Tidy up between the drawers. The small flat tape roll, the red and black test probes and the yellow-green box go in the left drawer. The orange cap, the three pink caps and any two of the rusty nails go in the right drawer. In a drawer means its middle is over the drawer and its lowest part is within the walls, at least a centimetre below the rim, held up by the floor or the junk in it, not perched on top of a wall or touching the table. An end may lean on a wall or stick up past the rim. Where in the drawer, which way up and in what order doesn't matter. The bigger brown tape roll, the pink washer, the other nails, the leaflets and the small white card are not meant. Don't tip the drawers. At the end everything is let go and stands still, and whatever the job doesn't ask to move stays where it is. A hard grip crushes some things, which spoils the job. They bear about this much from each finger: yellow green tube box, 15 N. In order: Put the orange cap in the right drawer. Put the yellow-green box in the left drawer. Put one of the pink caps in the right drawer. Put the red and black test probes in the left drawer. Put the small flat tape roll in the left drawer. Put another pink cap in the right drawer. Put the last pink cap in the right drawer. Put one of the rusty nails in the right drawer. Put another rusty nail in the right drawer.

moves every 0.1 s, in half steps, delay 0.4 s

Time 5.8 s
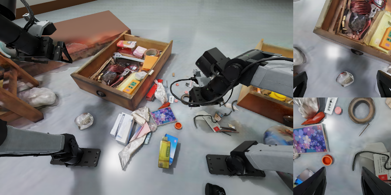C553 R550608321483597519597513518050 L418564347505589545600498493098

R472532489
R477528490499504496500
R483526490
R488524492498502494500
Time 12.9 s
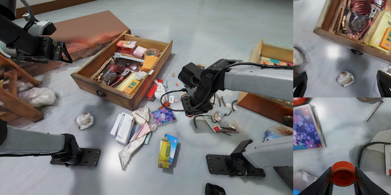C553 R549617317497600505599502512031 L418564347505589545600498493098

R569446537518490502500
R569446539517490500500
R569446537519490499500
R571446539519490499500
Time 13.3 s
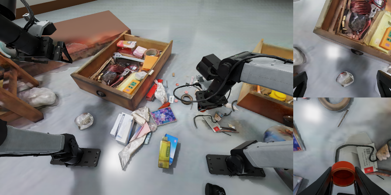C553 R563614321498600507599501510031 L418564347505589545600498493098

R571446539518490497500
R569446539517490495500
R569450539517492495500
R571454539515492494500
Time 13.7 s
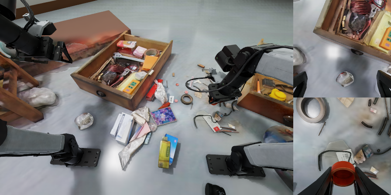C553 R575609327499599512600500509031 L418564347505589545600498493098

R571456539514492492500
R571454543516492492500
R573454542516492492500
R574452542516494492500
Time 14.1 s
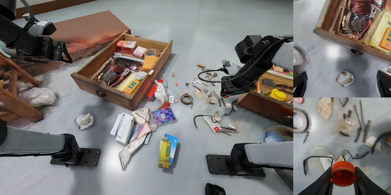C553 R588604333502598517600497507031 L418564347505589545600498493098

R577454543518494491500
R578456545517494489500
R578458545517494489500
R580460546517496489500
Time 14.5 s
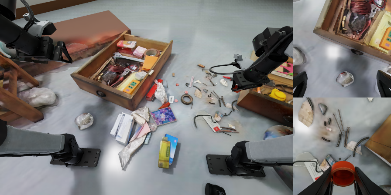C553 R601601338506598519600493506031 L418564347505589545600498493098

R582462545519496488500
R583464542518496486500
R585466542518496486500
R588466543518496486500
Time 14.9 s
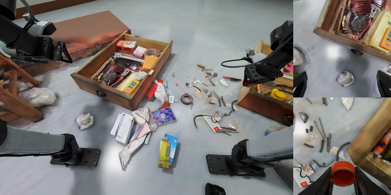C553 R614599343510597521599489505031 L418564347505589545600498493098

R590466544518496484500
R590468542518496484500
R590470542518496484500
R591470539518496484500
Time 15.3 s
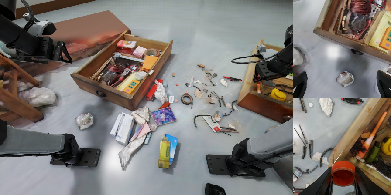C553 R627598347514596523599485502031 L418564347505589545600498493098

R593472539518498484500
R593474539517498483500
R591476539517498483500
R593478539517498483500
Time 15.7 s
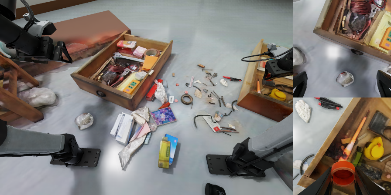C553 R641599351519595525598480501031 L418564347505589545600498493098

R596478537517498483500
R596478537517498483500
R598478536517498483500
R596480535515498483500
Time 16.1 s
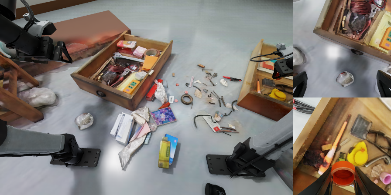C553 R655601355524593526597476498031 L418564347505589545600498493098

R593482534515498483500
R593486534515498483500
R594488532515498483500
R594488532514498481500
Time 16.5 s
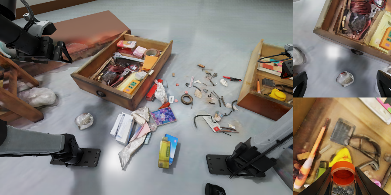C553 R669605358529592528596471496031 L418564347505589545600498493098

R593492530514498481500
R593494530514498481500
R593496530514500481500
R593502528515500483500
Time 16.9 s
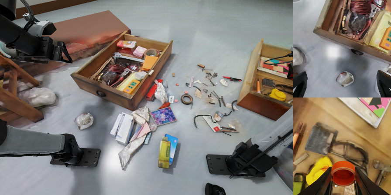C553 R682609361533590529594467494031 L418564347505589545600498493098

R590506527515500483500
R585506525515500483500
R560492521513498484500
R544494519512496487500
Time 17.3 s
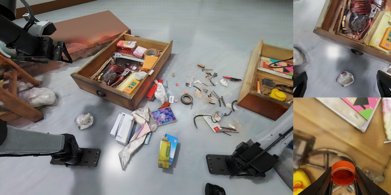C553 R696615364537588530593463492031 L418564347505589545600498493098

R534492521512496487500
R536496520514498486500
R532500522513498489500
R528502517512498491500
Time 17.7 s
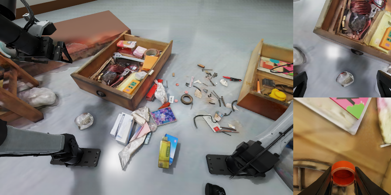C553 R706623365541586530591461490031 L418564347505589545600498493098

R527500513510498492500
R526494511510498492500
R525488514512498491500
R523482515512498491500
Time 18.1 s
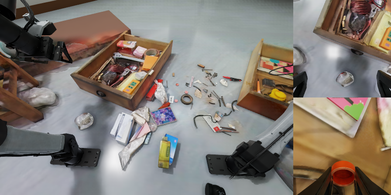C553 R708626366542585531590459489031 L418564347505589545600498493098

R520484513510498492500
R517490510510496492500
R515490511508496493500
R514488509509498494500
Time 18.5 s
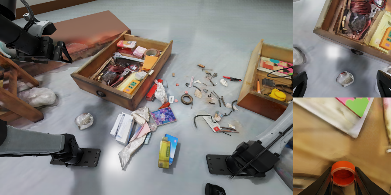C553 R709630366543585531590459489031 L418564347505589545600498493098

R509486505507498497500
R509486505507498497500
R509488505507496495500
R509488505505496496514
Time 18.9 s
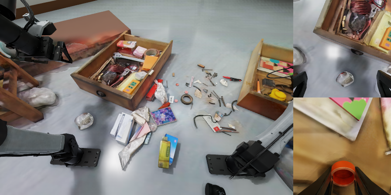C553 R711631367544584532590457488031 L418564347505589545600498493098

R506488504506498498513
R501490502504498500508
R494494502
R493494505
R493494503
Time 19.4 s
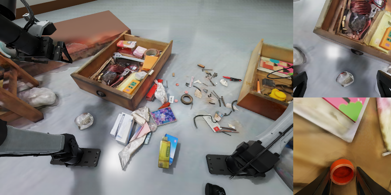C553 R712630368546582534589455487040 L418564347505589545600498493098

R494494502
R496496500
R497496499
R497496499
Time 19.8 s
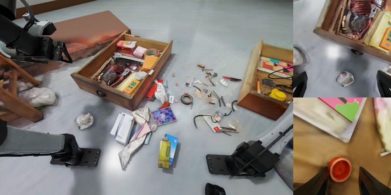C553 R713630367546582535589456487044 L418564347505589545600498493098

R497496499
R497496499
R497496499
R497496499
R497496499
R499496498
R500496500
R502496499
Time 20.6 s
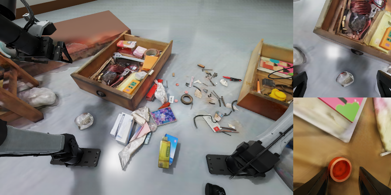C553 R713630367546582535589456487044 L418564347505589545600498493098

R503496501
R503472501 L520508492497500497460
R503450501501500497500 L540516482496502495460
R483430505502500499495 L562526471493502492476
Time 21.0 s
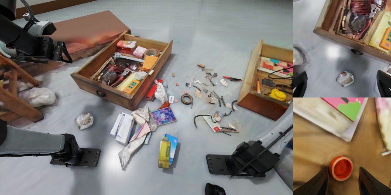C553 R712630367545582535589457487044 L418564347505589545600498493098

R466416511506500498495 L571526463493500492500
R450410515506500500493 L571522463494498491500
R435410521509502501495 L570524466493496492500
R429420526511502500500 L568526467493494492500
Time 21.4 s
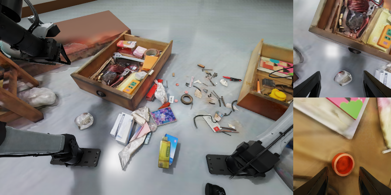C553 R711628366543584534590459488043 L422567346508590542599496491058

R425440521509504505500 L569526468491492493500
R426450520509506505500 L569528468491492493500
R431450521509506505500 L567526469493490492500
R429450517507506508500 L567528467493490494500
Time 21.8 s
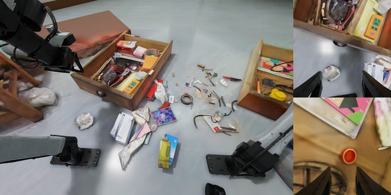C553 R702618367540585534592461490035 L435571339513592536599491486056

R430448519509506505500 L567526467493490494500
R426448519509506507500 L567526467494490496500
R423454517507506508500 L565526470494490496500
R424456519507506508500 L565528468493490498500
